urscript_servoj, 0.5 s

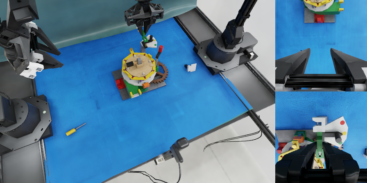R joints -24 8 6 1 73 68, 156 -105 170, 0 1 -100, -4 -100 -1, 9. L joints 4 -45 35 -1 64 6, 14 226 298, 3 -58 -82, -100 1 -5, 37. Camera -331 135 646, 42 -20 -89, -39 -92 2
servoj([-0.4178, 0.1325, 0.1070, 0.0120, 1.2769, 1.1946]) # right
rq_move(219) # right
servoj([0.0736, -0.7854, 0.6173, -0.0229, 1.1141, 0.1087]) # left
rq_move(108) # left

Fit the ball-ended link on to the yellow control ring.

servoj([-0.4125, 0.1636, 0.1374, 0.0098, 1.2544, 1.2010]) # right
rq_move(255) # right
rq_move(106) # left
